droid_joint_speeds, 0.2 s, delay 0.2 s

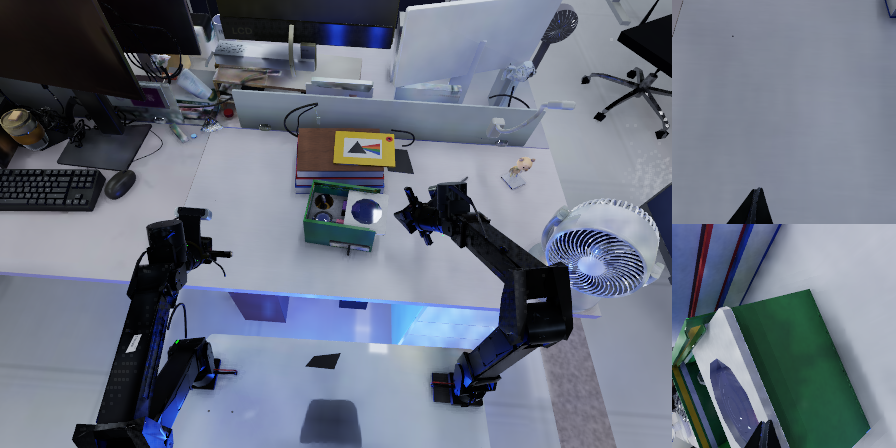R joints 9 92 57 -10 -30 66, 400 -143 117, 49 59 -65, -47 -45 -76, 0. L joints 9 45 39 -36 6 7, 263 321 156, 70 0 -71, -1 -100 -1, 0. Camera -137 9 932, 52 1 -85, 5 -100 2

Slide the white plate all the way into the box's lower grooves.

[0.12, 0.10, 0.08, -0.11, 0.21, 0.07, 1.00, 0.00, 0.00, 0.00, 0.00, 0.00, 0.00, 1.00]
